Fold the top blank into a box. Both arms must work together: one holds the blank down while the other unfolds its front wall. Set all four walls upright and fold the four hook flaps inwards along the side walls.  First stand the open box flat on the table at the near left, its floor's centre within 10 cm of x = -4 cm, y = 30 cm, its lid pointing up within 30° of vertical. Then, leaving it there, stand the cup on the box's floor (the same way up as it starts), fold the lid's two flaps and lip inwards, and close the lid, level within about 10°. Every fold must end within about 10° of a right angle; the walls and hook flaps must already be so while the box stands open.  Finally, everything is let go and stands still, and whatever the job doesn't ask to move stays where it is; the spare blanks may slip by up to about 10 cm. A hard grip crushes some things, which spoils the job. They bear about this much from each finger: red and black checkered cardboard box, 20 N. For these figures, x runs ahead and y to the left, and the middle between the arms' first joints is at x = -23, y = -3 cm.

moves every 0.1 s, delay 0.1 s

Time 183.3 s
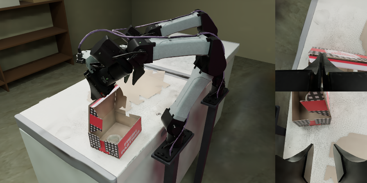C532 R489624470460555427415507552039 L456611420426558533537494593000

L485494508499508510500
L489493506500506508500
L491496506500505506500
L492497506501505505500
L494499505500504504500
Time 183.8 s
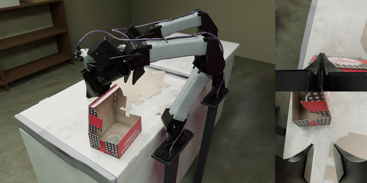C532 R489624470460555427415507552039 L453610421424553537543498590000

L496500504500503502500
L498500502
hold
hold
hold
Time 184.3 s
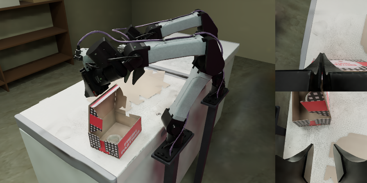C532 R489624470460555427415507552039 L451610423424551540546499589000

hold
L499503500500500501500
L498506501500501503500
L502512501500501502500
L507514502500502500500
L512509500
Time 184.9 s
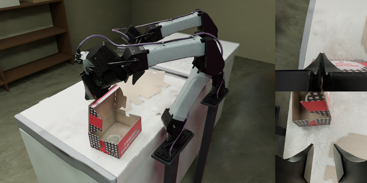C532 R489624470460555427415507552039 L451614423425552541547498588000

L516503499500502501500
L518500496
L519501494500502501500
L521506493
L523509494
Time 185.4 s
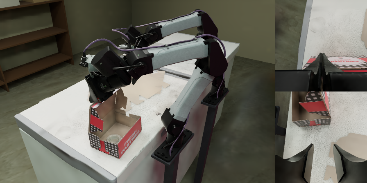C532 R489624470460555427415507552039 L455616422424550543549500587000

L525512494
L527513494501501497500
L527515494
L526515494501501497500
L524515495
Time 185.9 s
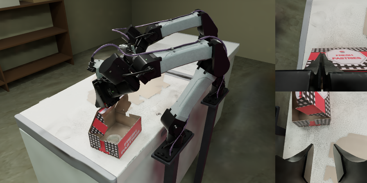C532 R489623470459555427415507552039 L461619418424549543549501587000

L523515496
L522515497501501498500
L521515497
L520515498
L518514499502500497500
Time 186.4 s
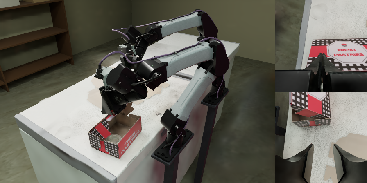C532 R489623470459555427415507552039 L466624415423549542549503587000

L518514499502499497500
L517514499502498496500
L514511500503498496500
L511508501503498496500
L510505503503498496500
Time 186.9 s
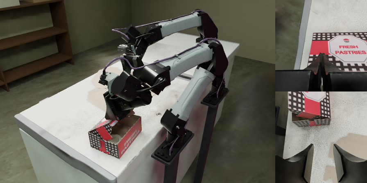C532 R489623470459555427415507552039 L469627413423549540548503588000

L509504503503499496500
L509504503503499496500
L509504503503499496500
L508503503503499497500
L506502503502499498500
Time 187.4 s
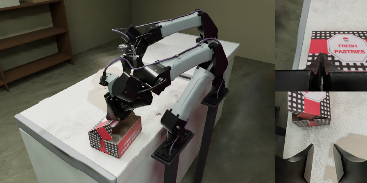C532 R489623470459555427415507552039 L470628413424550540547501588000

L504502502
L502502502
hold
hold
hold
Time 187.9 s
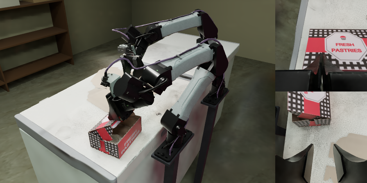C532 R489623470460554427415507552039 L472629413424551541547499588000

hold
L501504498499502502500
L502509497498503504500
L503515495497503504500
L503517494496502504500
L500514493496501505500
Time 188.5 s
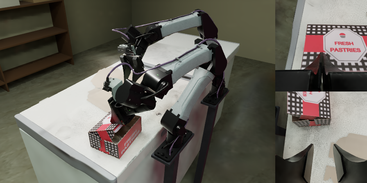C532 R489623470460554427415507552039 L474633413425551542547497588000

L498512492496501505500
L496509493496501505500
L495507493496501505500
L495508494496501504500
L496509495497501503500
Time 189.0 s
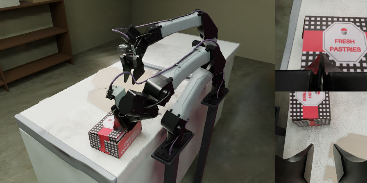C532 R489623470460554427415507552039 L476640412425551541546497589000

L497506496498501502500
L497503496
L496500496498501503500
L496499497498501503500
L496499497498501502500
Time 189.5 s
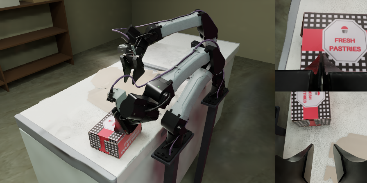C532 R489623470460554427415507552039 L477642412425551541546496589000

L495499496497501502500
L495499496498501502500
L496498496497501503500
L497498497498500502500
L498498498
hold
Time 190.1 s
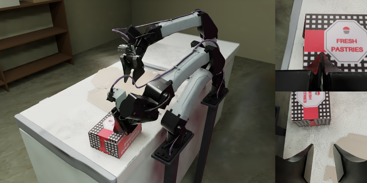C532 R489623470460555427415507552039 L476642412424551541547499588000

hold
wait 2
L500503500
L500507500
L500507501
L500505501
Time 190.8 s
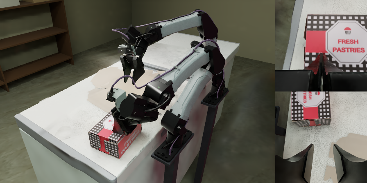C532 R489623470460555427415507552039 L475642411423550540547500588000

L500503501
L500502500
L500490501501500499506
L500478501501500499506
L495466502501500499519
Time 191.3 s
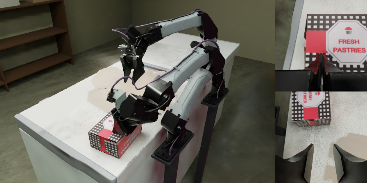C532 R489623470460555427415507552039 L475642411423550540547501588000

L490458503501500499518
L487458506502499497531
L487461507502499496521
L487464505502497494533
L487464503502496494522
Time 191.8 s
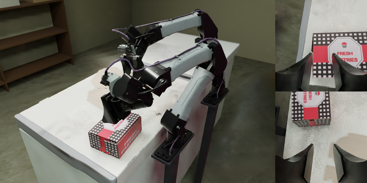C532 R489623470460555427415507552039 L469626412423547542549503587043

L492476501501496495513
L498489500501496495500
L504498499501496495500
L504499500501497495500
L503498499500497496500
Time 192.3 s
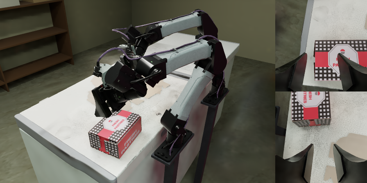C532 R489623470460555427415507552039 L466620413423548542548500588059

L502497499499497497500
L501497499
L501498499
L501498499
hold
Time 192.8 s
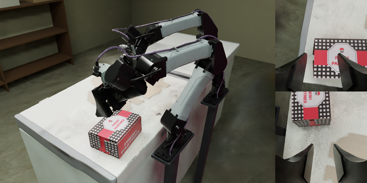C532 R489623470460555427415507552039 L466619413424551540546499589059

hold
hold
hold
hold
hold
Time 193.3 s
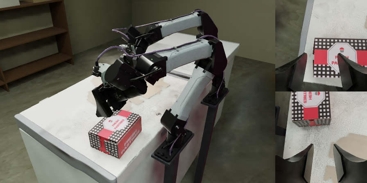C532 R489623470460555427415507552039 L466619413424552540546499589059

hold
hold
hold
hold
hold
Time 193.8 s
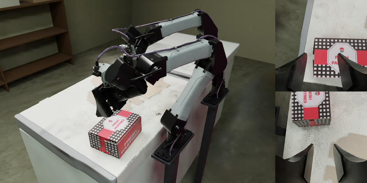C532 R489623470460555427415507552039 L466619413424551540546499589059

hold
hold
hold
hold
hold
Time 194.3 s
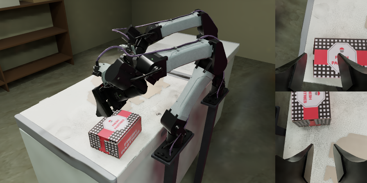C532 R489623470460555427415507552039 L466619413424551540546499589059

done
